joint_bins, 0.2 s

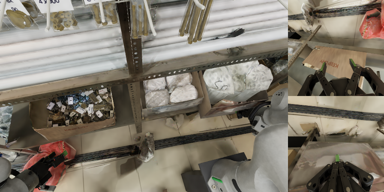R joints 92 -64 -151 -116 137 178 -39, 299 -654 102, 47 4 -88, -14 99 -3, 0. L joints -73 -81 142 -133 -122 180 34, 289 413 117, 60 -42 -68, 16 90 -41, 88. Camera 100 -10 1002, 43 -10 -90, -22 -98 0

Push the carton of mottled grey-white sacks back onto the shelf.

128 126 130 132 134 130 121 0 128 128 128 128 128 128 128 255
